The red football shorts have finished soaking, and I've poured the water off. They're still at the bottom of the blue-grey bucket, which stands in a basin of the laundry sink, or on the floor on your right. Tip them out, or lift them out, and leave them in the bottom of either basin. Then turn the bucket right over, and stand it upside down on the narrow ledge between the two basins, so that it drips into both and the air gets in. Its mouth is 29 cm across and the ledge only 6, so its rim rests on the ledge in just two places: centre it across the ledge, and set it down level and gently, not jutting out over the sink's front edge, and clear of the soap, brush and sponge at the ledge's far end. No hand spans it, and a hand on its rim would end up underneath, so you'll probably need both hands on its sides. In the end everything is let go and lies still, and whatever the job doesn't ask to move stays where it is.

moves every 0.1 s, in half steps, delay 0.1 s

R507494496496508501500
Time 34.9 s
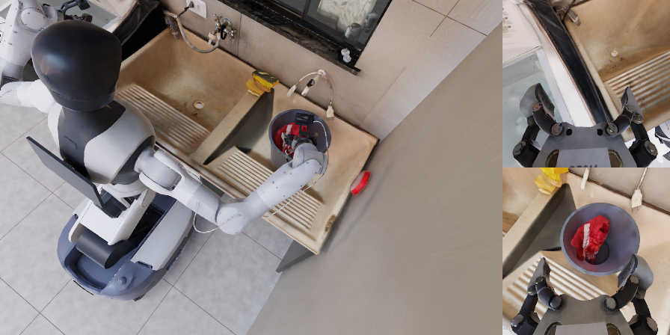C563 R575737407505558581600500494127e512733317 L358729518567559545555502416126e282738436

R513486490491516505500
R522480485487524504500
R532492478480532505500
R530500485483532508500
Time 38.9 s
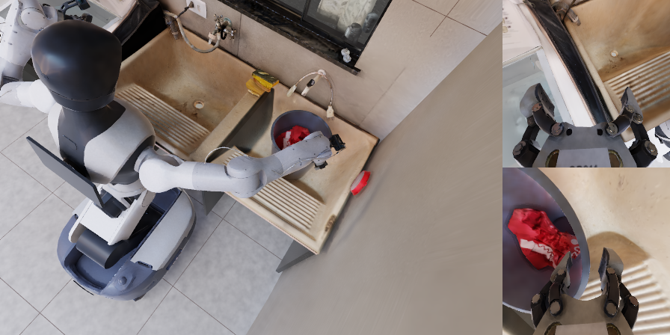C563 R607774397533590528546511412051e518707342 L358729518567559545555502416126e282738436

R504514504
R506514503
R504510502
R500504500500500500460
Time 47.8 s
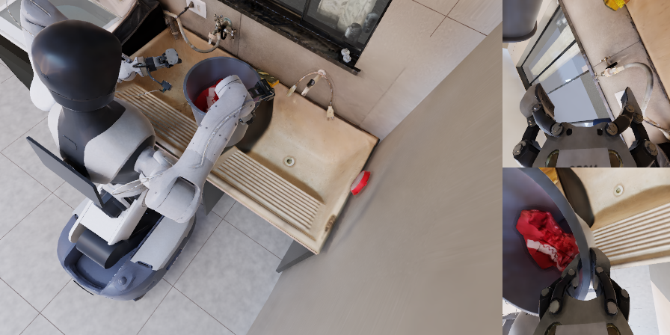C563 R519710404520588543560524424009e471672309 L452724485595487528494580560126e329686478

R503518497
R501518499
R499516499
R501518499
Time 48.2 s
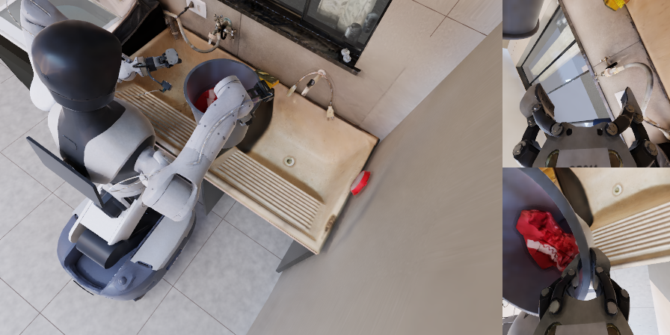C563 R519712404521588542560522423009e469671310 L452724485595487528494580560126e329686478

R500516497
R500518497
R497522497
R500500500500500500493
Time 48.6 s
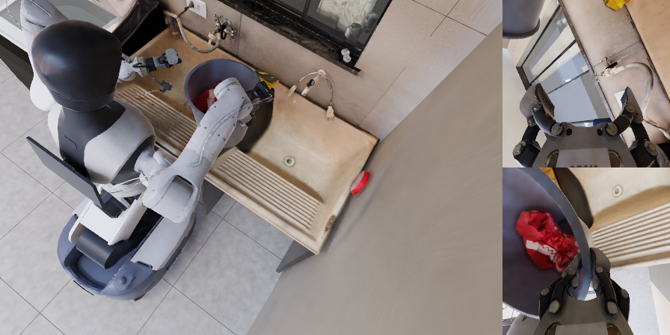C563 R520713405522587543559523423008e470671309 L452724485595487528494580560126e329686478

R500500500
hold
hold
hold
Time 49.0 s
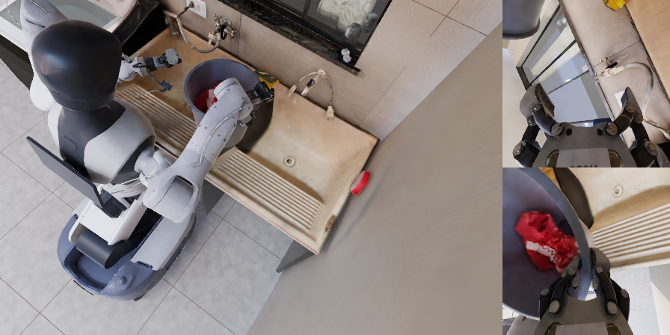C563 R519713405522588543559523423008e470671309 L452724485595487528494580560126e329686478

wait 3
R504500496 L502502493504502502490
R509498495500500497493 L503502486510506502490
R510498493 L505504482513508502494
R511500492 L505506482514508503500
R510502493 L505508476517510503500
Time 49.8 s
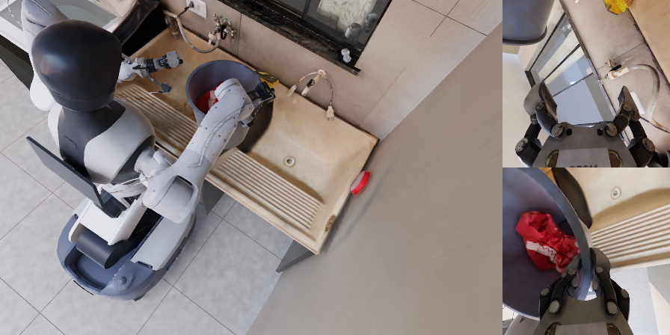C563 R521713404523587543560522423008e470671309 L453724482596486522496575566117e330685478

R507504493 L505508473520512503500
R504504496500500500534 L508508470523514503500
R503502497499502499534 L508508468523514503500
R493478484503502500526 L508508468523514503500
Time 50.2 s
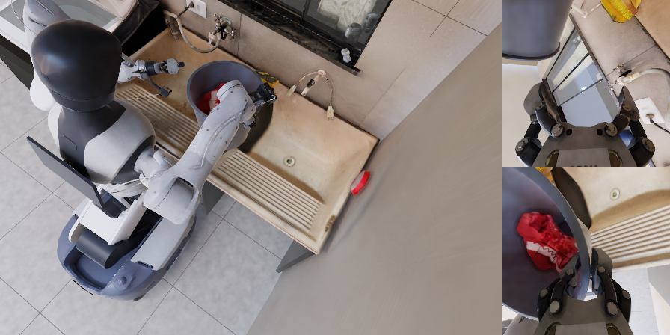C563 R523713403524587543560522423026e470672308 L454725475598485510502564577117e332684478

R488452473507502499507 L505508468523514503500
R491454476507502499500e468500487 L503506480516510502500
R499456479513504502500e475504485 L505506476518512502500
R506452475517506503500 L506508463525516503500
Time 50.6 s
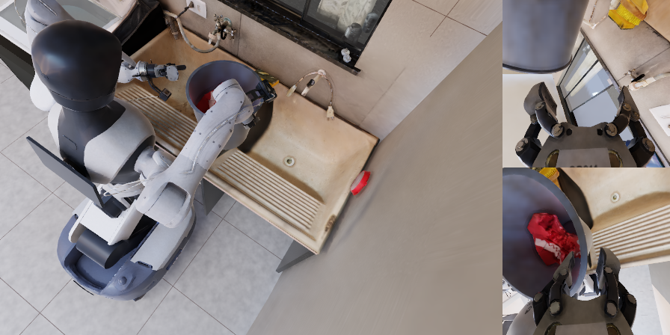C563 R521704400525584548559526424042e466673305 L456726469599486498509553584117e335683478

R517462478523504506500 L508510459528518503500
R524480488524504510500 L508508459530520502500
R533502494522504517500 L509510461530520502500
R534514498522502520500 L512510461527520502500
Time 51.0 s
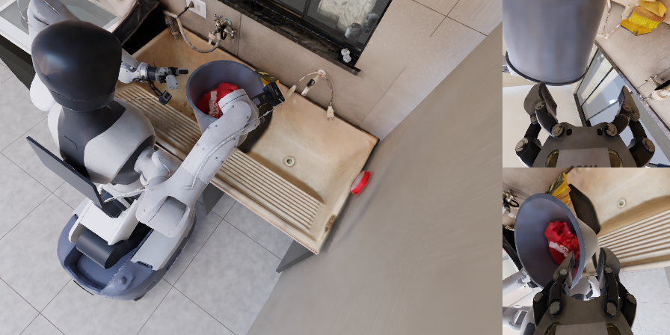C563 R525697397522577560555541427042e467678301 L457728460598490481521535591117e339681478

R537528504522500523488 L514510459527520502500
R538536508524500525488 L515506461525520501500
R535550513522498529482 L518504464523516500500e544470483
R532558516521496530488e550542497 L520504466520514500500e551468478
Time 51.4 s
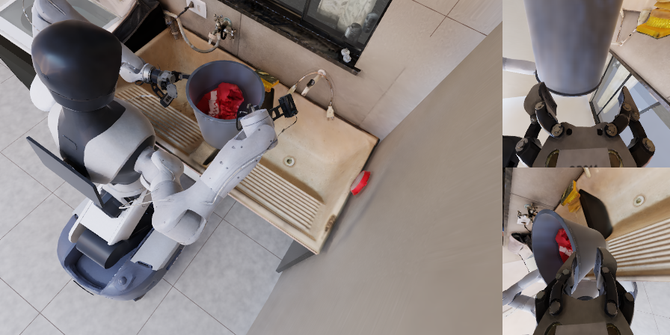C563 R532702398511568573547561436028e476685298 L460731451594496466534519592117e345678476

R525564523519494532484 L523506469516512502500
R519568529518494533489 L525504474511510500500
R508546520511496520494 L516498482507506499500
R502546520510496519491 L517500486504504499500e537484484
